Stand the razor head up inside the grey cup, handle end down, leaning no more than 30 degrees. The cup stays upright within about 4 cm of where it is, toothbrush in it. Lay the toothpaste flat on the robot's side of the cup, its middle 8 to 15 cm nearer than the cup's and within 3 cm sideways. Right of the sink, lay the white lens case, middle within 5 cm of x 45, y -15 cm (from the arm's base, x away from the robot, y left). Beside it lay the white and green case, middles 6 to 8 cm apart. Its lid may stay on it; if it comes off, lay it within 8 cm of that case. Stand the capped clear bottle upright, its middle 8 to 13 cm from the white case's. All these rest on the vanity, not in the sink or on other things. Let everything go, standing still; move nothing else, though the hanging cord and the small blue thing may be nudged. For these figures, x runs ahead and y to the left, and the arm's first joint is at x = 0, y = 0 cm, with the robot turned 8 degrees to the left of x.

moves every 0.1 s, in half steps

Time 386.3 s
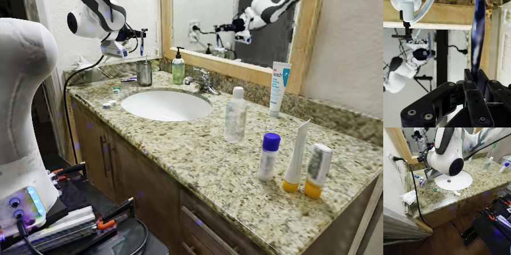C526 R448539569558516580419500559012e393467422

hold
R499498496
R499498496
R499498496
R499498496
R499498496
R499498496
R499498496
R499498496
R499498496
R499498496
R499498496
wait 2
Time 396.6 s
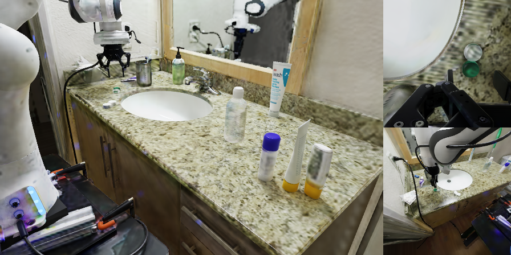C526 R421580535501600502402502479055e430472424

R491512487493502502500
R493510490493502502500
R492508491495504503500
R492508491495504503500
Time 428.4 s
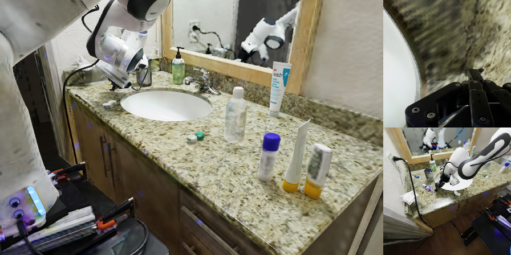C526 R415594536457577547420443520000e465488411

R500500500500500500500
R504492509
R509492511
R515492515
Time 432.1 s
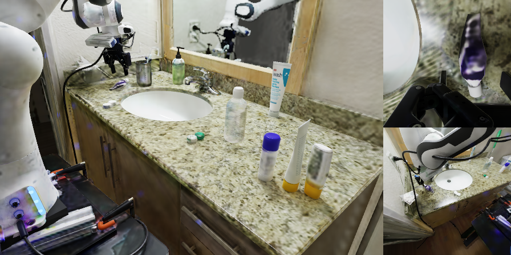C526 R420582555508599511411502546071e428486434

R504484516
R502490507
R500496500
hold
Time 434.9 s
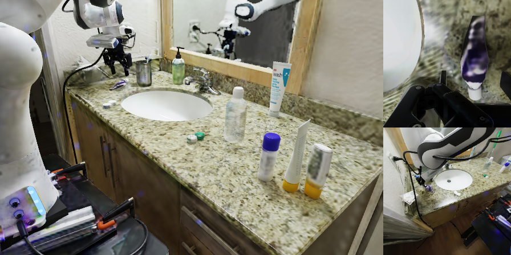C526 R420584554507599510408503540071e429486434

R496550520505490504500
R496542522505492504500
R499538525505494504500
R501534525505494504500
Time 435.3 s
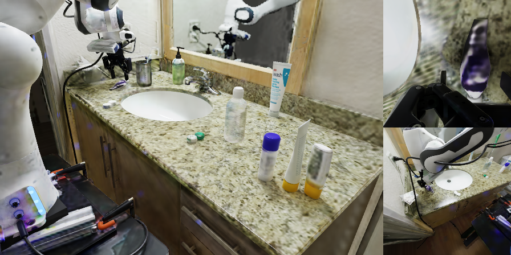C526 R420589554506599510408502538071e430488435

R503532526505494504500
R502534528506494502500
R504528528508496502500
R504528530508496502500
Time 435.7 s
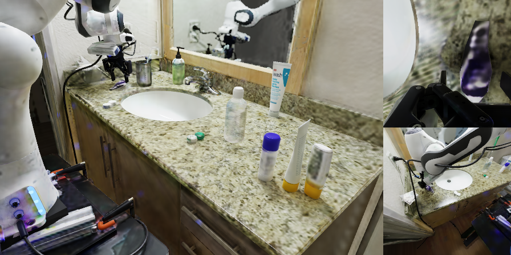C526 R420591554506599510407502538071e430490435

R504530528506496502500
R505526526506496502500
R504522528506496502500
R504518528506496502500
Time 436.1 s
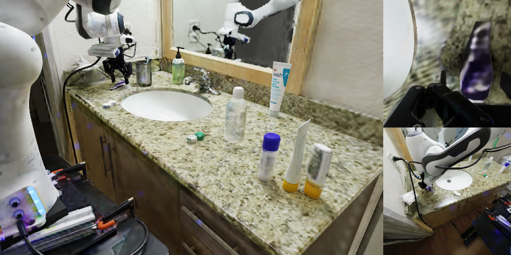C526 R420593554505599510407501537071e430490436

R506516529506496502500
R506514529506496502500
R506514529506496502500
R503514526506498502500
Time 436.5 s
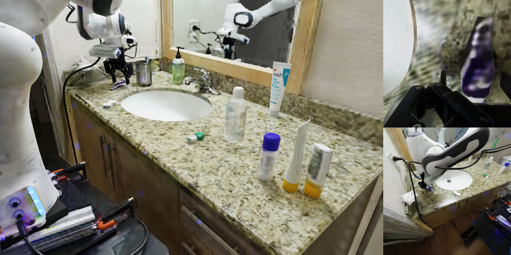C526 R420594555505599512407500537071e431491436

R501512519
R497506512
R494500505
R496496501
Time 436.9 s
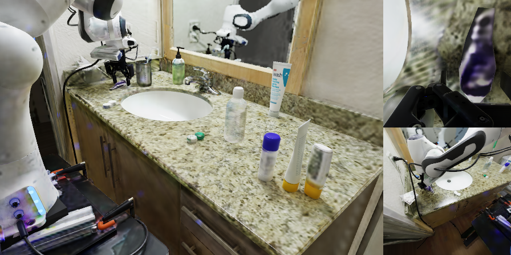C526 R420595558505599513407500536071e430494437

R499494498
R501496496
R502498494
R502498494
R500498494
R500498494
R500498494
R500498494
R500498494
R500498494
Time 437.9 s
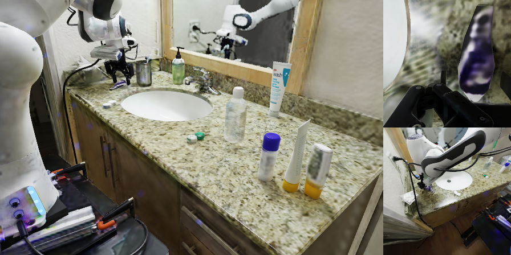C526 R420595558505599513407499536071e430494437

R500498494
R500498494
R502498494
R502498494
R500498494
R499498496
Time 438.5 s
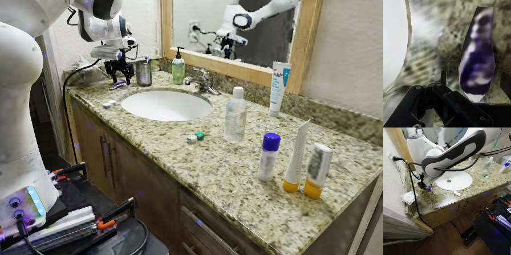C526 R420595558504599513407499536071e430493437

R499498496
hold
hold
hold
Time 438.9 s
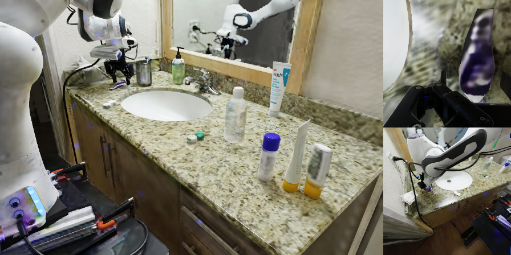C526 R420595557505599513407500536071e430493437

hold
hold
R499500502500500500460
R499500502500500500460
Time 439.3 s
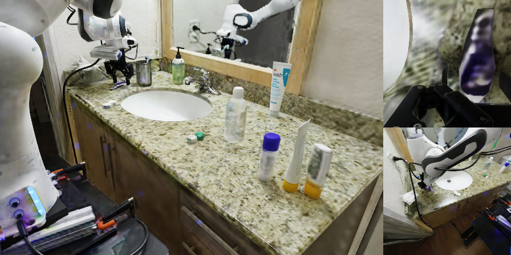C526 R420595557505599513407500536063e430493437

R499500502500500500460
R499500502500500500460
R499500502500500500460
R499502502500500500460
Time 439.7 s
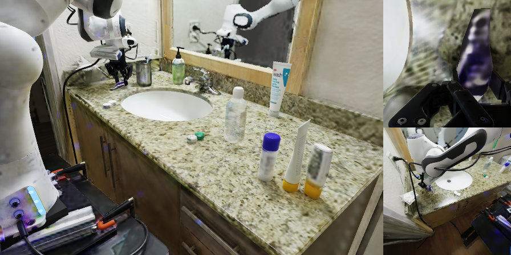C526 R420595557505599513407500536044e430493437

R499502502500500500460
R499502502500500500460
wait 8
R499486502
R499470502
R503444497
R505420491
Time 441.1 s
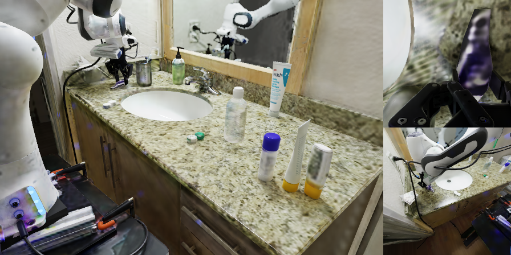C526 R421592557505599513407500537044e430492436

R517426470
R529442450498496499490
R525466449
R521500450
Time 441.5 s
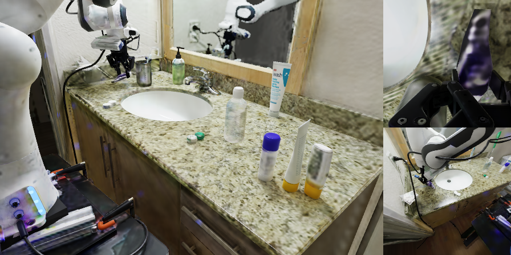C526 R425585554506599513407501537044e431486433

R510520459
R503530470
R499522481
R500518492506496502490
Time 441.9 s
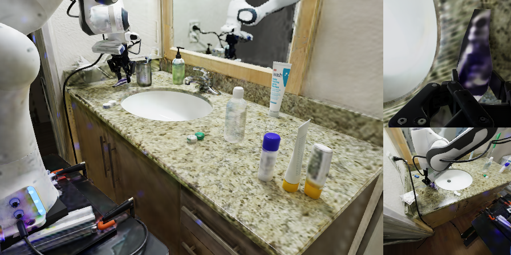C526 R425589549505599510407501536043e433485432

R501514498506498502490
R502514501506498500490
R501516502506498500490
R501514504508498500490
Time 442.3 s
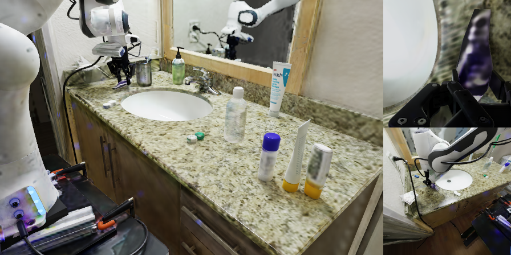C526 R425591548505599510407501536043e434485432

R502514507508498500490
R502516509506498500490
R502516509506498500490
R501512511506498500490
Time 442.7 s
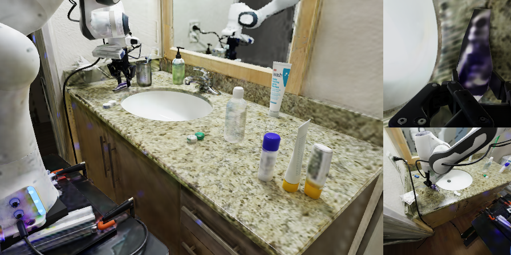C526 R425593548505599510407501536043e434485432

R501508513508498500490
R502504513508498500490
R503502511507498498490
R503502511507498498490
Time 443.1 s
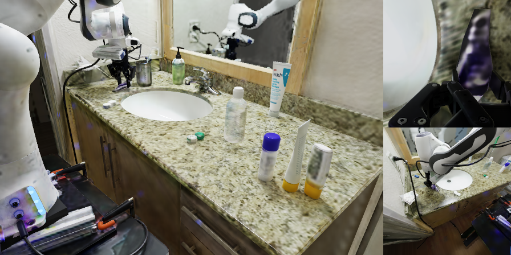C526 R425594548504599510407500536043e434486432

R503502511507498498490
R502502509507498498490
R503502505
hold
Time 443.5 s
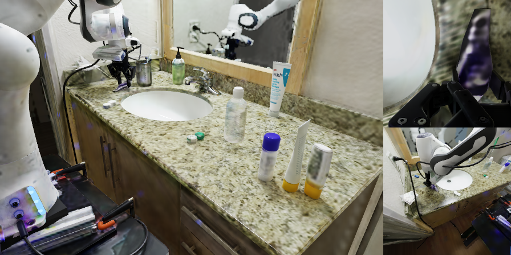C526 R425594549505599513406500535043e434486432

hold
hold
hold
hold
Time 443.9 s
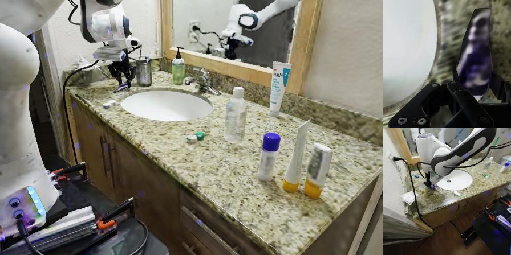C526 R426594550505599513406500535043e434486432

hold
R499498498499500502521
R499498498499500502521
R499498498499500502521
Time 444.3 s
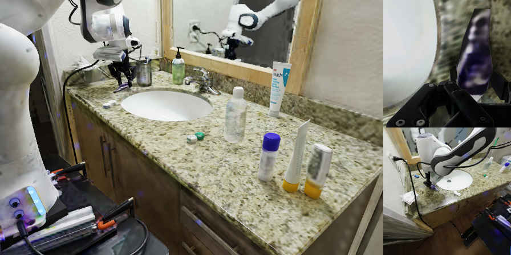C526 R426594550505599513406500535054e434486432

R496496499499500502514
R497480497498500499505
R497462497
R499440483
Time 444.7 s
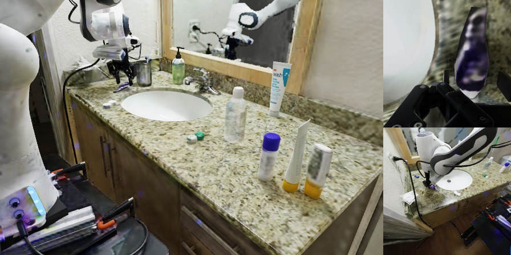C526 R425592550505599515406499535064e434484431

R501422467496500501500
R500426435491502502500
R499436410489502503500
R496458391487502502500
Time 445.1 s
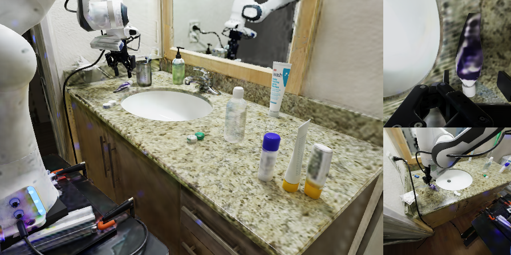C526 R425582546504599515407499535064e435477426

R496474378485502502500
R494488376487502502500
R494494377489502503500
R493494381491502504491
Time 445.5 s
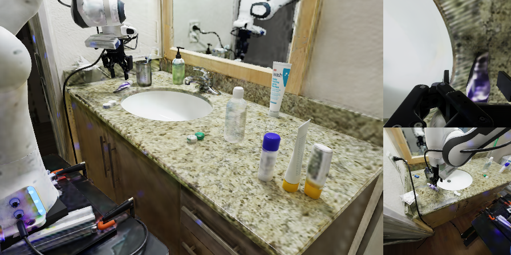C526 R425581530504600508407501536063e435468418

R494494386493502504491
R493492388493502504493
R492490390494502505500
R494488392494500505500
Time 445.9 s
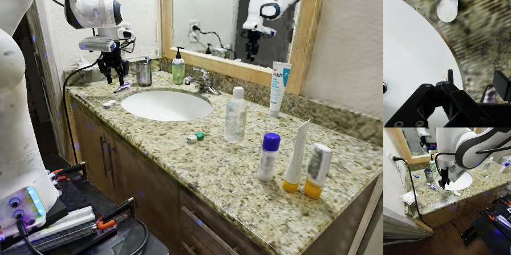C526 R424582514502600504408501538055e434460409

R494486398495500503500
R496484426
R496484436499498502500
R495482446499498504500
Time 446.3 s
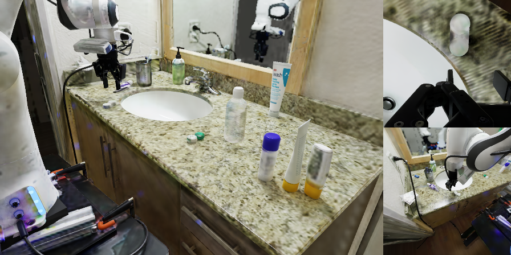C526 R424583502502600501408502539055e431455402

R495484451
R497482468e465474469
R497482476
R495482480
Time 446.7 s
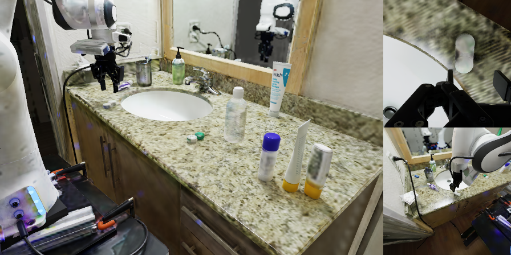C526 R423583495501600499408501539055e428452399

R499482483
R500482485501496502500
R500482492
R500482494
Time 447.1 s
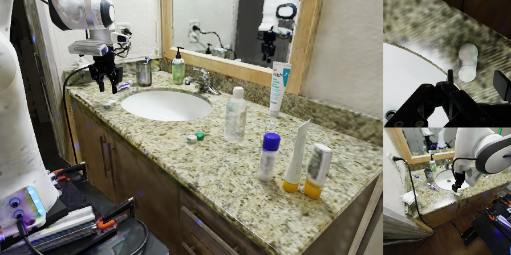C526 R423583491501600498408502539055e425450397

R500482494
R498482493
R496480499
R496480505
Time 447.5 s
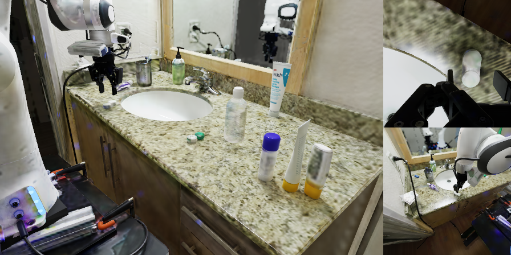C526 R424583489501600498408502539055e424449395

R495480511
R494480513
R494482515503498503500
R494482515503498505500
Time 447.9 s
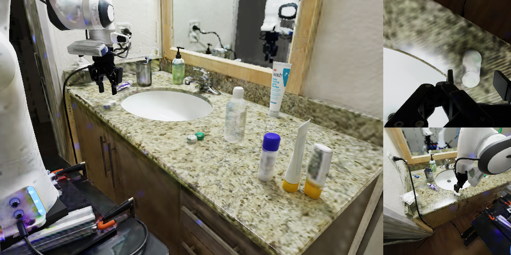C526 R424583489501600498408502539055e423449395

R494484513
R497486512
R499490510
R500496506
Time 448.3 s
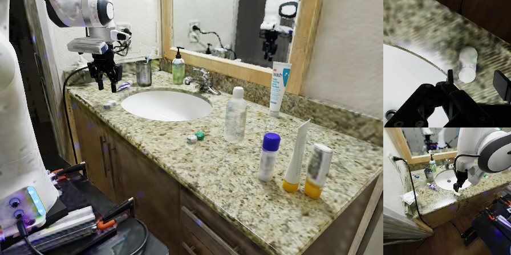C526 R423581490500600500408500538055e422448394

hold
hold
hold
hold
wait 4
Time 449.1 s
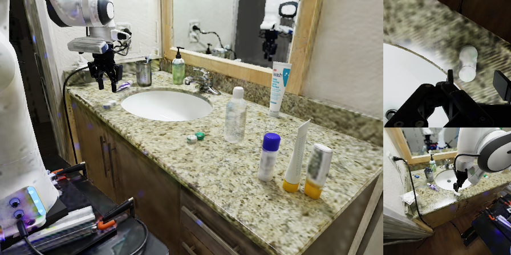C526 R423581490500600500408500538055e423448394

hold
hold
hold
hold
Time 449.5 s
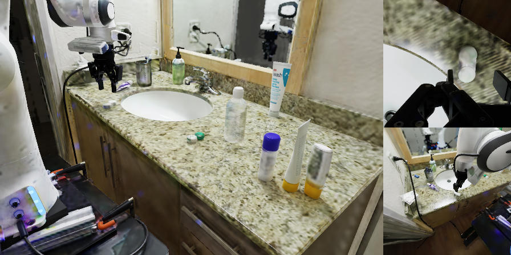C526 R423581490499600499408500539055e423449395

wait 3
R500514500
R500528500
R500544500
R503554503501502496500
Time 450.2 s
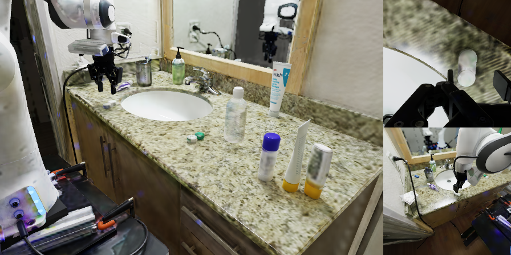C526 R423584489499600497407500538055e425450396

R504554507503504497500
R503544511505504497500
R501536513507504498500
R502530513507504496500
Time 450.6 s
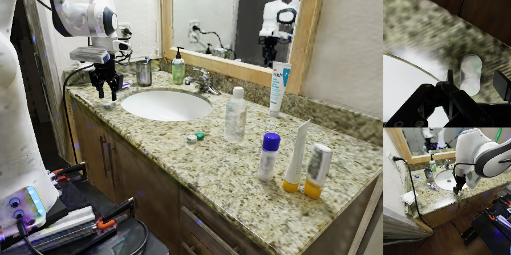C526 R423589489498600496408499539055e428452399

R502528513507502496500
R502528513506502495500
R502524513506502495500
R502526513506504495500
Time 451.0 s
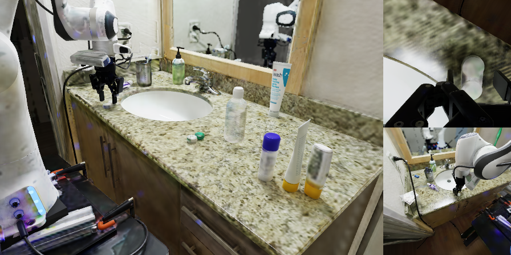C526 R423592489498600496408500539055e430453400

R502526513507504496500
R502522513507502496500
R502518513507502496500
R501512511506502495500
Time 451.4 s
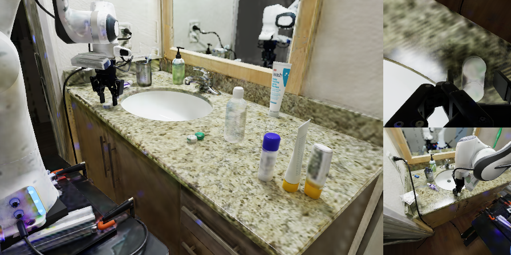C526 R423594489498600497408499540055e431454402

R501510511506502495500
R501508511506502495500
R503508511506502495500
R502506509505502497500
